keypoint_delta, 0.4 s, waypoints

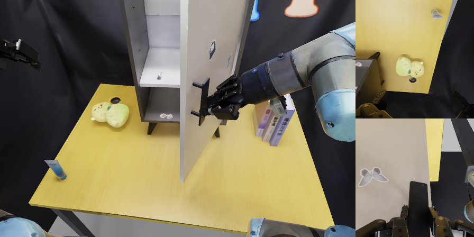R 69 384 402, -73 65 20, -24 2 -97, 31. L -409 328 498, 2 88 47, -100 0 4, 88. Camera 896, 0 73 69, 100 1 0

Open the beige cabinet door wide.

R531502505481496444501493503 L500500500496500500505500500
